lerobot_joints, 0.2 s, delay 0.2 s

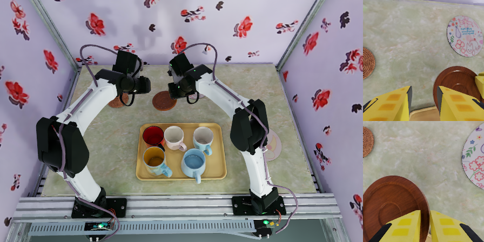R joints 35 127 117 -51 -4 15, 445 15 134, 36 33 -87, 39 -90 -18, 11. L joints -18 102 89 -40 3 -17, 445 148 186, 56 -23 -80, -10 -97 21, 29. Camera -114 1 854, 51 -2 -86, -1 -100 1
{"right_j1.pos": 34.5, "right_j2.pos": 127.2, "right_j3.pos": 117.3, "right_j4.pos": -50.8, "right_j5.pos": -3.8, "right_j6.pos": 14.8, "right_grip.pos": 12, "left_j1.pos": -18.2, "left_j2.pos": 101.7, "left_j3.pos": 88.7, "left_j4.pos": -39.6, "left_j5.pos": 2.7, "left_j6.pos": -17.0, "left_grip.pos": 32}

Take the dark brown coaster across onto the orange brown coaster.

{"right_j1.pos": 34.6, "right_j2.pos": 126.6, "right_j3.pos": 117.8, "right_j4.pos": -45.2, "right_j5.pos": -5.3, "right_j6.pos": 15.6, "right_grip.pos": 0, "left_j1.pos": -18.7, "left_j2.pos": 102.5, "left_j3.pos": 90.2, "left_j4.pos": -41.3, "left_j5.pos": 3.7, "left_j6.pos": -18.0, "left_grip.pos": 32}
